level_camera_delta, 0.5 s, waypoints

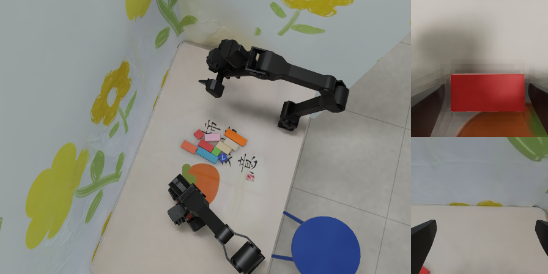R -7 1022 458, -74 63 23, 30 1 95, 86. L -96 1298 -8, -28 94 -19, -54 0 84, 74. Camera 1316, -1 98 21, 100 1 0

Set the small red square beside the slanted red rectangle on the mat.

R500500500500500500500 L499475500500500500474
